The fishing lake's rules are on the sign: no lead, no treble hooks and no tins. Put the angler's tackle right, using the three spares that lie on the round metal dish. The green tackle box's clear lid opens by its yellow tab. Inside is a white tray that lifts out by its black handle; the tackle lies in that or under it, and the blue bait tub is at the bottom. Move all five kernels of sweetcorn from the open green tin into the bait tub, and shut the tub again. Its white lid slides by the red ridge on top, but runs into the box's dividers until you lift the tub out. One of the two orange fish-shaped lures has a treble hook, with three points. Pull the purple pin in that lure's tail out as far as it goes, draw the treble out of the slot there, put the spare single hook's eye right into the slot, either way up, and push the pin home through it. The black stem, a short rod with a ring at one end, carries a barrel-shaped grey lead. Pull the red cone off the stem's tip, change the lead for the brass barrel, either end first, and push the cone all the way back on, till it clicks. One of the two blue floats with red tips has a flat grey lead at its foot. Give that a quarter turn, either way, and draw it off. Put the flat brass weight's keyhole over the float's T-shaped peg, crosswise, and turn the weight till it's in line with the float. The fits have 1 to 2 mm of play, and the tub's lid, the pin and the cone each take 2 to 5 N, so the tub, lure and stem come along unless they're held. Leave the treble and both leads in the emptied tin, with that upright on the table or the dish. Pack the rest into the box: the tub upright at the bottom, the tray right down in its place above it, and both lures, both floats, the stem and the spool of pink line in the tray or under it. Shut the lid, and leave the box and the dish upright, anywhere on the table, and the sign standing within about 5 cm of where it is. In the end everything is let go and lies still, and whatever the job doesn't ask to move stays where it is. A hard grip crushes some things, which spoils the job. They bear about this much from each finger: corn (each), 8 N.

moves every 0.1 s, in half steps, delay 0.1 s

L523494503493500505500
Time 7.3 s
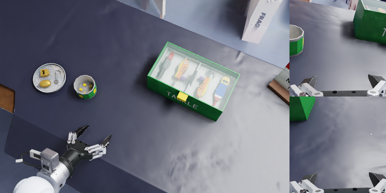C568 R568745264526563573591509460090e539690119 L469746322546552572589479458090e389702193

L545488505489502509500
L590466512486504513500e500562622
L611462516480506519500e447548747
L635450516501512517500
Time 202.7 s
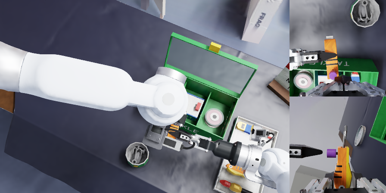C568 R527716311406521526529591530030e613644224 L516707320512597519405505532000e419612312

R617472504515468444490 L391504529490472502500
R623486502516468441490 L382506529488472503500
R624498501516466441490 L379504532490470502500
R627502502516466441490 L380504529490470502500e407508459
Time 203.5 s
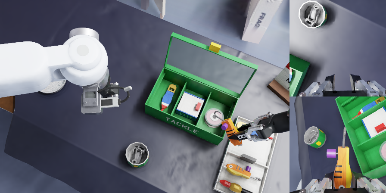C568 R573716309447585497557538573030e606615230 L469708333503600508401503491043e384618297

R603562497514464442490 L387504531490472502510
R595578494514464442490 L390504532490472502500
R576586489513464444490 L414502524492478501500
R567588489512466447490 L438502518494482501500
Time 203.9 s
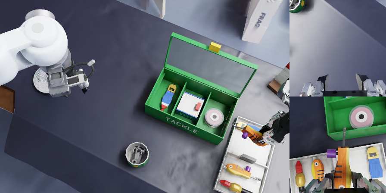C568 R590729309483598498547510587030e602610234 L450708338500600502403501475049e374622290

R541578489507478465490 L471500508497490499500e491486484
R521566489501488482490 L488502503e501474491
R517540493501496491490
R511516495e506512499
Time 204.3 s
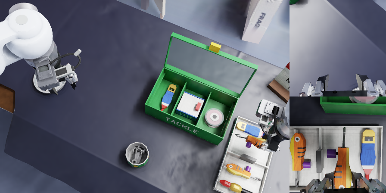C568 R595741308500600500537500593030e601610237 L446708340501600501405501470049e372621288

R510504498e507508495 L503500497
R506504499 L503500497
R506504499
R508504499
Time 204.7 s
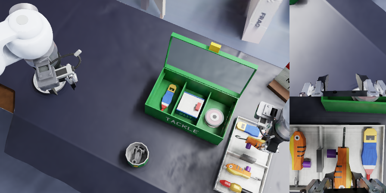C568 R595741308500600501538500593030e601611237 L447708340501600501404501471049e372620288

R508504499
R506504499
R504502500
hold
hold
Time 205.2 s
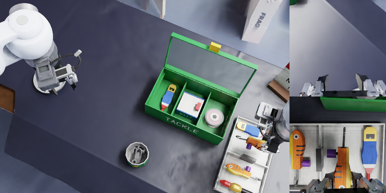C568 R595741308500600501538499593030e601612237 L447708339501600501404501471049e372620288

hold
R497522503501500502490
R492544506
R494554501
R502548499
R504534498
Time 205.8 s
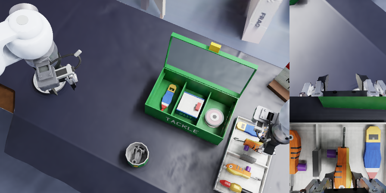C568 R596751308500600501538499592030e602617239 L447708339501600501404501471049e372620288

R500522500
R496514502
R496510502
R496504502
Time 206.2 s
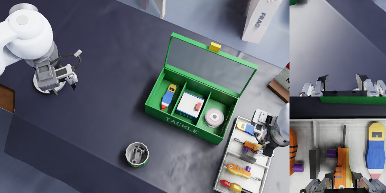C568 R596754307500600501538499592030e602619240 L447708339501600501404501471049e372620288

R496502502
R496502502
R496502502
R496502502
R496502502
R496502502
R496502502
R496502502499498503514
R496502502499498503507
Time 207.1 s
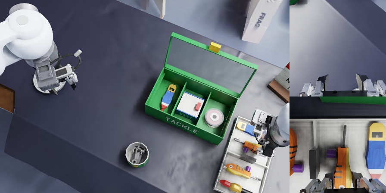C568 R596754307499600501538500593031e602619240 L447708339501600501404501471049e372620288

hold
R496498502
hold
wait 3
R501482502
